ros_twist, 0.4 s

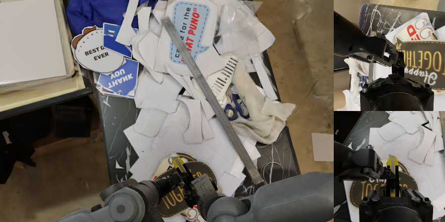R 293 -31 89, 35 22 -91, 53 -85 0, 31. L 314 -20 99, 35 -54 -76, -40 65 -65, 0. Camera 197 36 1245, 26 0 -97, 2 -100 0

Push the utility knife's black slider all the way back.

right_twist: {linear: {x: 0.005, y: 0.007, z: 0.005}, angular: {x: 0.02, y: -0.01, z: 0.01}}
right_gripper: {position: 0.000}
left_twist: {linear: {x: 0.005, y: 0.077, z: 0.089}, angular: {x: 0.00, y: 0.00, z: 0.00}}
left_gripper: {position: 0.000}
